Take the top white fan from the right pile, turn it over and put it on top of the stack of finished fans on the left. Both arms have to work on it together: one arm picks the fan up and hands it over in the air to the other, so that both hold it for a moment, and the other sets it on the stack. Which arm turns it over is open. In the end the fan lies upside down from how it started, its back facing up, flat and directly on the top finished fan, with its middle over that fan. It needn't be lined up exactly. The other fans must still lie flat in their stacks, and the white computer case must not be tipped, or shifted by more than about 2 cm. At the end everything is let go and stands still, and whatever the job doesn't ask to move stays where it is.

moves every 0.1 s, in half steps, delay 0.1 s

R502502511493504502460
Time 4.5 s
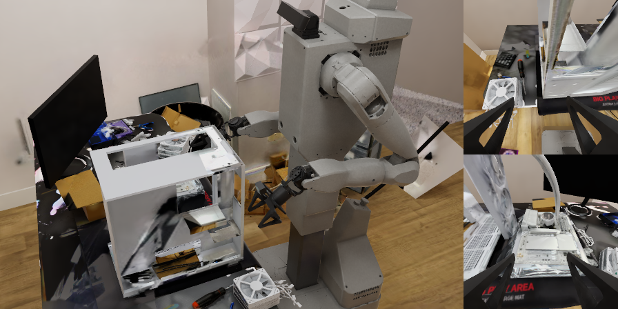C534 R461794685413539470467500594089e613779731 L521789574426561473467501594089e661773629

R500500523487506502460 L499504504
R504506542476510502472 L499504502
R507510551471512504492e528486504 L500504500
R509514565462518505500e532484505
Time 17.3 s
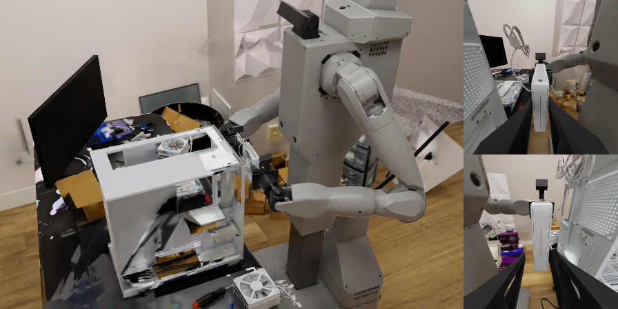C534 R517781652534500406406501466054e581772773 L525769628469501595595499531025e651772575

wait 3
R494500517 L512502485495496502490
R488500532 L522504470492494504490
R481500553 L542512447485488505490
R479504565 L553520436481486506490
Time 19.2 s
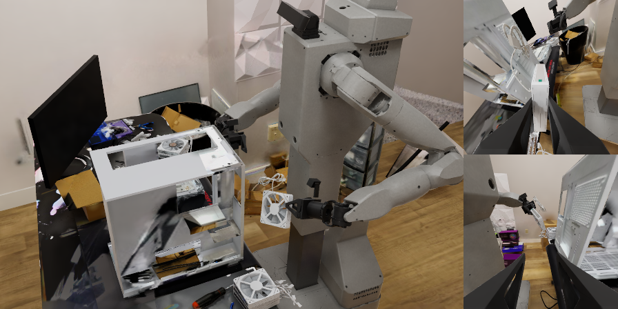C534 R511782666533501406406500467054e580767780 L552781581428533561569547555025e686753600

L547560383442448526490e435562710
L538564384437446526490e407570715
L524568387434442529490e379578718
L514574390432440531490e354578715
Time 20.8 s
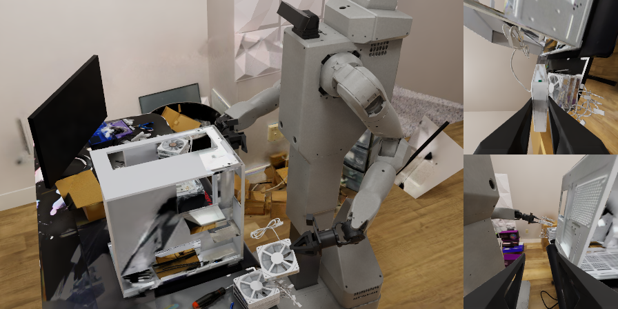C534 R511782666534501406406500466054e580767780 L551802550403521486517595528025e656770651

L446550472465466515490e454520509
L431546496473474516490e482516485
L442538500475484510490
L474522478478484507490
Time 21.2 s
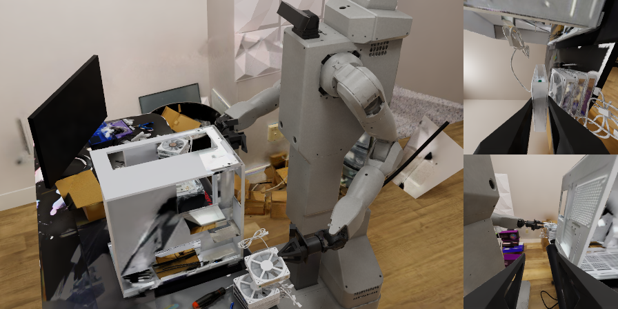C534 R511782666534501406406500466054e580767780 L540812549406507466504599510025e650772652

L477518481485486505490e507512464
L480506497492496504490e520504467
L493500502494502500490
L510496491
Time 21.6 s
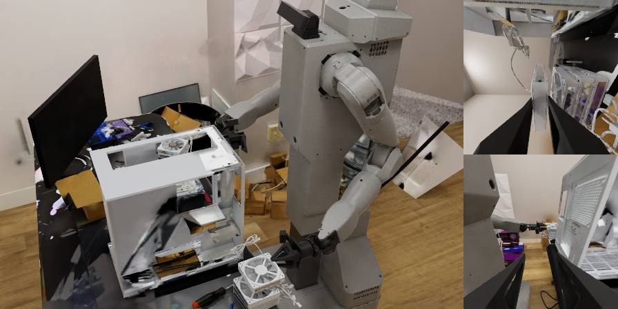C534 R511782666534501406406500466054e580767780 L535814546408501460501600501025e649775648

L509498493
hold
hold
hold
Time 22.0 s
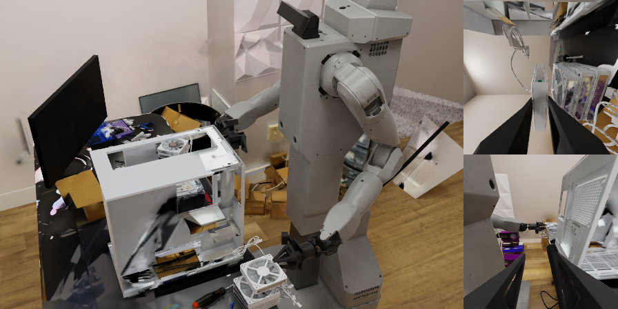C534 R511782666534501406406500466054e580767780 L537814545409501458501600500025e650775647

hold
hold
L494508498
L489518496
L488526493e525504449
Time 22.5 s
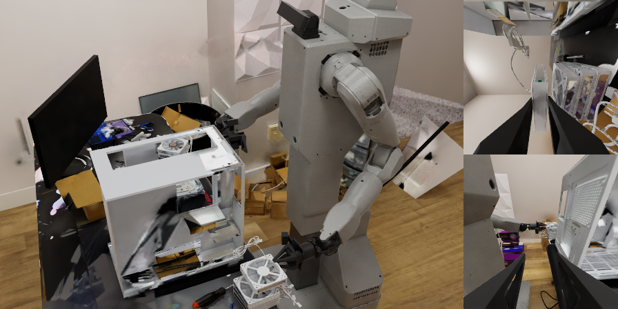C534 R511782666534501406406500466054e580767780 L537815545409501458501600500025e650775646

L484524492e533504438
L489520494e536500436
L499522491
L505518491
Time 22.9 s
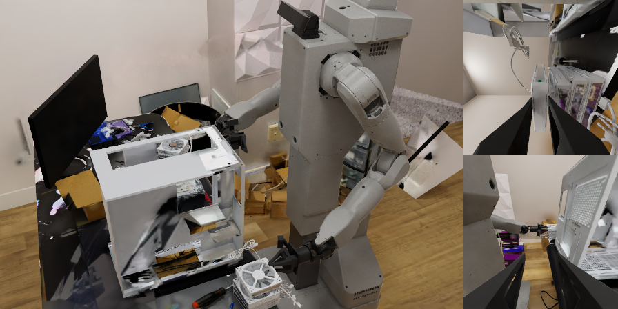C534 R511782666534501406406500466054e580767780 L534820545409500459500600500025e654775638

L502516501e520496469
L500506500e521496471
hold
L504502495
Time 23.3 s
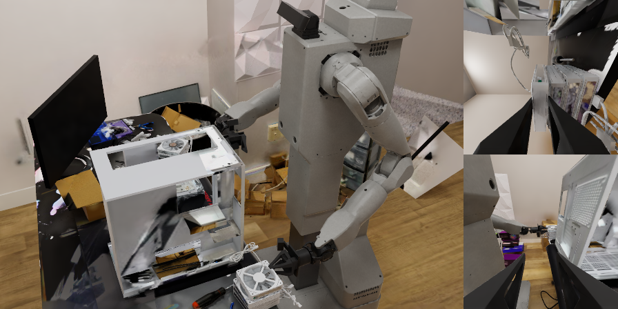C534 R511782666534501406406500466054e580767780 L534822545409500458500600500025e656775634

L503502497
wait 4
L500500500500498500514
L500502500500498500514
L500500500500500500513
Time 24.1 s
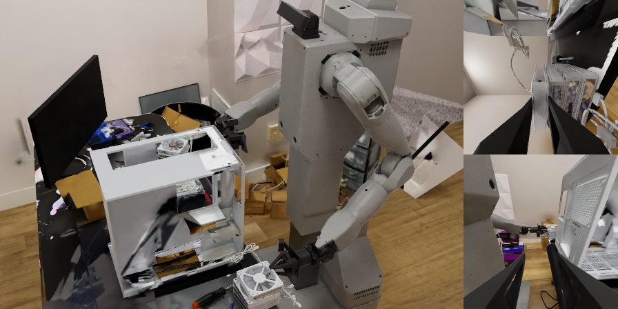C534 R511782666534501406406500466054e580767780 L534822544409500458500600500035e657775633

hold
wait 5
L509502505
L517502511
L536498517
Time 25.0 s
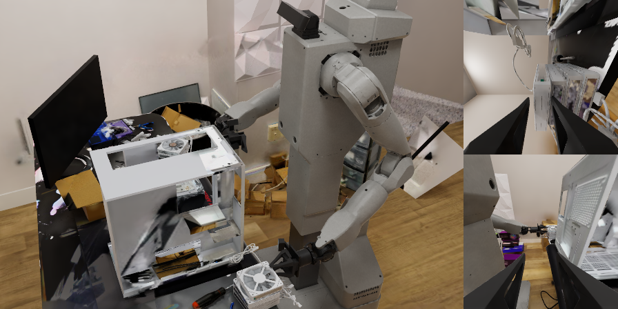C534 R511782666534501406406500466054e580767780 L535821545409500458500600500037e659774634

L549494522e554468498
L557484525e564460500
L559476526
L545472523
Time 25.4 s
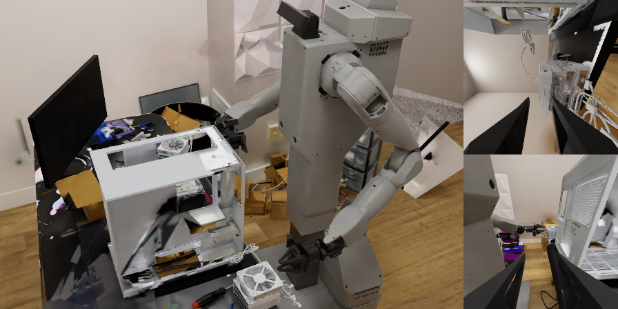C534 R511782666534501406406500466054e580767780 L545818548409501458501600500037e666769635

L534478519
L519492511
L509496503e512492496
Le507496492
